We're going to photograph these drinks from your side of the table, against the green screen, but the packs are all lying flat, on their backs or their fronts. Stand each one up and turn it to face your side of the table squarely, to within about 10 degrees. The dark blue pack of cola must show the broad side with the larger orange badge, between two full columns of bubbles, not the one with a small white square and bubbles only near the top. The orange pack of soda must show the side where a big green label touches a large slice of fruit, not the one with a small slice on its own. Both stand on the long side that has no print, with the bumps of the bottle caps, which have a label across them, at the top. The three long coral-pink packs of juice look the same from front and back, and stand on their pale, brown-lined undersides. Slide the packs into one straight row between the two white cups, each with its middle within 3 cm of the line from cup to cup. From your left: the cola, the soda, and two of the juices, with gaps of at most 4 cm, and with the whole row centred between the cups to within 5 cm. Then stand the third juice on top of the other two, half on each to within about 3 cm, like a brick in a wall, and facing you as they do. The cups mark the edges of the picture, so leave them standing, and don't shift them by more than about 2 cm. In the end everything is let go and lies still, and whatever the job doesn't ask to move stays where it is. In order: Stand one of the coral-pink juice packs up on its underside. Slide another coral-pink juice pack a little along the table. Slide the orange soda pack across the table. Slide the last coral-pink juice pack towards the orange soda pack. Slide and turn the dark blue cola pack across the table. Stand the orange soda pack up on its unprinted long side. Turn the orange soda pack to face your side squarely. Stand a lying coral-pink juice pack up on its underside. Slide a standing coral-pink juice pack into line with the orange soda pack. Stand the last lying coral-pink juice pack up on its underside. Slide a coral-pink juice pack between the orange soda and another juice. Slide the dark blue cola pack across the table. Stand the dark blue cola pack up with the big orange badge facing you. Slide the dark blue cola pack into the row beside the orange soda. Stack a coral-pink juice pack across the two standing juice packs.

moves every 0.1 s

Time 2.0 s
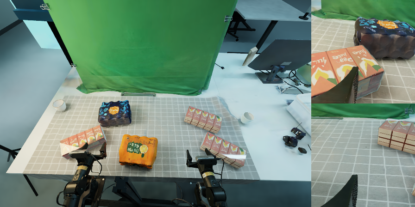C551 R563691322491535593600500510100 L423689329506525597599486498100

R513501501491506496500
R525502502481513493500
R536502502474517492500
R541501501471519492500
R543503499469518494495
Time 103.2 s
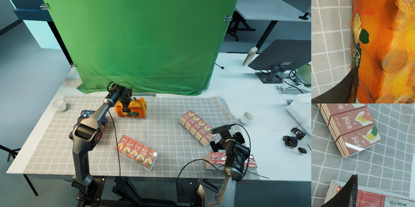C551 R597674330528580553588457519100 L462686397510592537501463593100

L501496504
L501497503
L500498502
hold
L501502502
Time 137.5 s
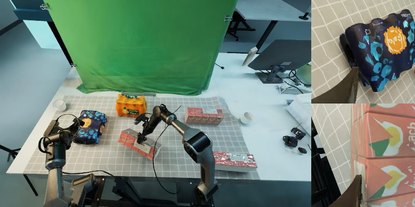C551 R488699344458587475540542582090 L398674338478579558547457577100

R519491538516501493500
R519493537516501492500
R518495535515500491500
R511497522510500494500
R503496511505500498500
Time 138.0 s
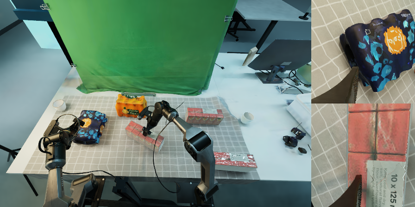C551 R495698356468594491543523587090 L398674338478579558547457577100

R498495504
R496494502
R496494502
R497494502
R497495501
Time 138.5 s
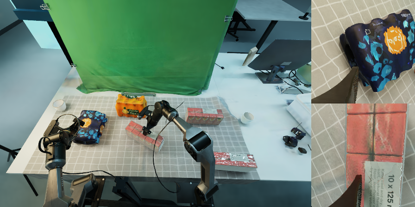C551 R495698357468595493543521588090 L398674338478579558547457577100

R498497500
R498498499
R499499499
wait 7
R500490499505500498514
R500482500510500495505
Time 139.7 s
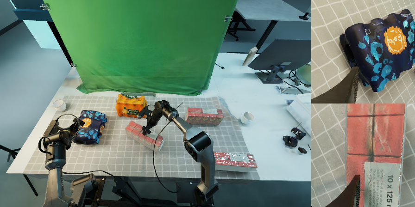C551 R495697357468595493544521588094 L398674338478579558547457577100

R497473493514501492506
R493469487515501491500
R489486481511502488500
R488504478507504485500
R495511485503504488500
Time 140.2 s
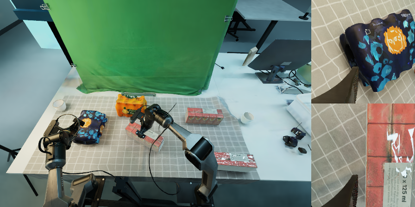C551 R489690350482598509546500589099 L398674338478579558547457577100

R500510493501503492500
R504506500500501495500
R505505502500501496500
R504504502500500497500
R504504502
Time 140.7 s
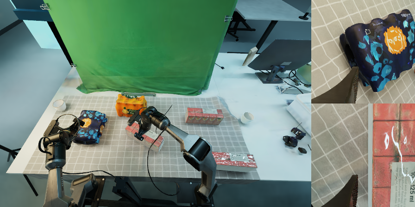C551 R489691349486598510547498588099 L398674338478579558547457577100

R503503501
R502502500
hold
hold
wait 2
R500513500498500497500
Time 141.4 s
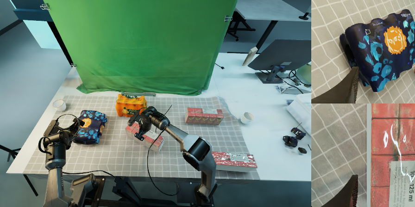C551 R490692349487599510547497588099 L398674338478579558547457577100

R501525500496500495500
R501522500496500496500
R500522500496500496500
R500521500497500496500
R500517500497500497500
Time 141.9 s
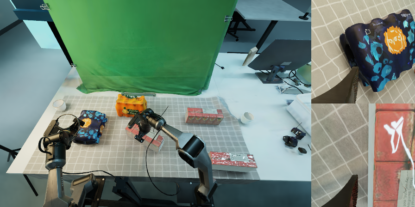C551 R490700349493600505547499588099 L398674338478579558547457577100

R500515500498500498500
R499513501498500498500
R499513501
R499511501499500499500
R499509501
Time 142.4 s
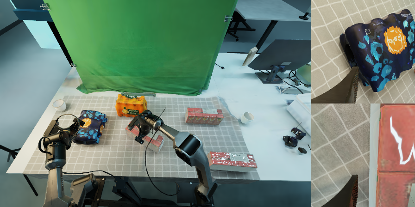C551 R491706349497600501547500588099 L398674338478579558547457577100

R498509501500500500500
R498510501499500500500
R499511501
R499508501
R499505501
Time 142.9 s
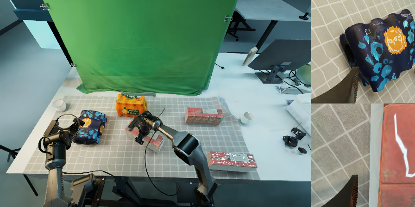C551 R490709349498600500547500588099 L398674338478579558547457577100

R499503501
R499502501500501500460
R499502500500501500460
R499501500500500500460
R499500500500500500460
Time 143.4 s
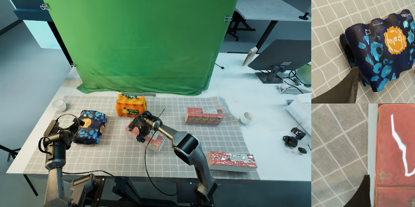C551 R491710349499600501547500588072 L398674338478579558547457577100

R499500499500500501460
R499500499500500501460
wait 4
R499490499503500501490
R499478498506500501490
R512473502505499502490
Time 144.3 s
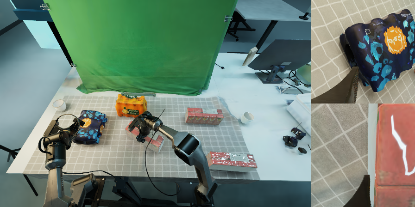C551 R491710349498600502547499588072 L398674338478579558547457577100

R524468506504499504490
R521468507504498504490
R528468515504497504490
R531466521505495506490
R529466521505495506490
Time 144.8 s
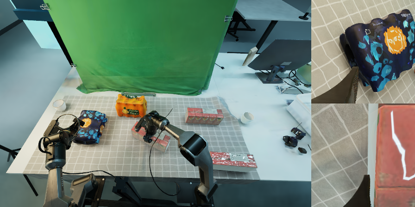C551 R501709349500600500544500590072 L398674338478579558547457577100

R531466525506493506490
R531467527507491506490
R525466524507491506490
R525466529508489506490
R526466533509486506490
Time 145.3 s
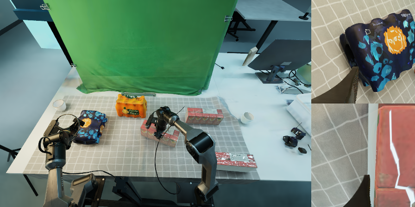C551 R515709355499600497534503594072 L398674338478579558547457577100

R521465532510486506490
R518465538511485506490
R516464544513484506490
R511464541513485506490
R507463545514487506490
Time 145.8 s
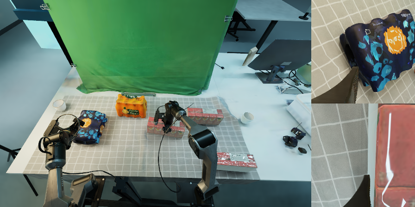C551 R526709367497600500513500599072 L398674338478579558547457577100

R504462549514489506490
R500462542513492506490
R498462541514495506490
R497462540515497505490
R495463540515498504490
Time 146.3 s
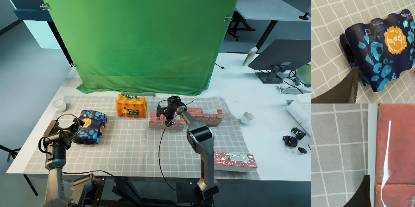C551 R528709380494600505505496600072 L398674338478579558547457577100

R494463540516499503490
R494463538516499502490
R495462536516500501490
R496463529515500501490
R498464522513500501490
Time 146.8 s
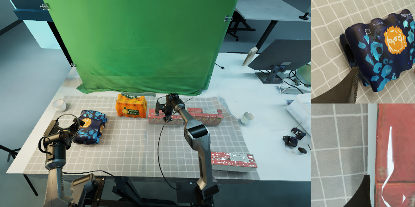C551 R526709387495599510504490599072 L398674338478579558547457577100

R498464517512500502490
R498464516511500502490
R498470516510500501490
R498475516510500501490
R499482514508501500490
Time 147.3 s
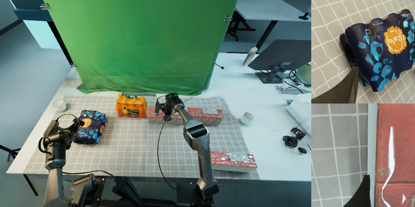C551 R526708389496599512503488599072 L398674338478579558547457577100

R499488513506501500490
R499491513506501500490
R499494512505501500490
R499498512504501500490
R499501512504501499490
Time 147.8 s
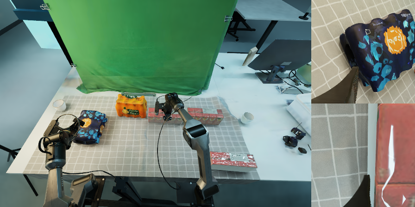C551 R526708390496599512503488599072 L398674338478579558547457577100

R500501515504501500522
R500501517504501500522
R501502517504501500519
R504507509500501499509
R504507509500501499507
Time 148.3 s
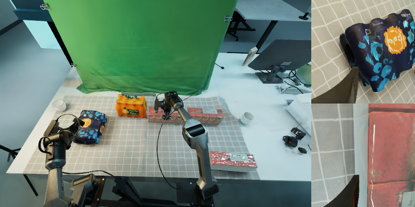C551 R525706395496598518503482598097 L398674338478579558547457577100

R504506510
R504505510
R505505510
R505505509
R505505508
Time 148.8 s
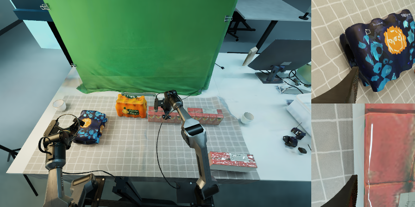C551 R524706396496599517503484599100 L398674338478579558547457577100

R505506507
R505506507
R505505506
R505505505
R504505504
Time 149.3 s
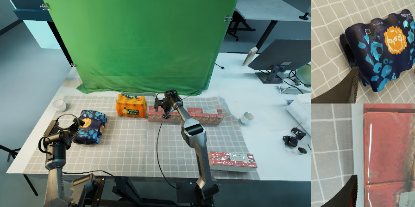C551 R525706397496598517504483598100 L398674338478579558547457577100

R503504503
R503504501
R502503500
R502503500
R502503500
R502503500
R502503500
R502503500
R501502500
R501502499
R501502499
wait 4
